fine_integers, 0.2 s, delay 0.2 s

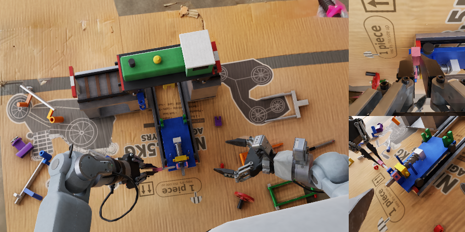R 276 -102 94, 40 82 -42, 72 -56 -41, 101. L 280 82 60, -1 -61 -79, 100 -3 1, 10. Camera 110 65 1206, 26 -6 -96, -22 -98 0
27614,-10168,9422,-20332,-6788,-9691,10140,28043,8226,6002,18762,18050,-6306,965

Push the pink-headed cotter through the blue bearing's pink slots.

27638,-10198,9446,-20347,-6772,-9702,10140,28058,7474,6066,18756,18031,-6296,0
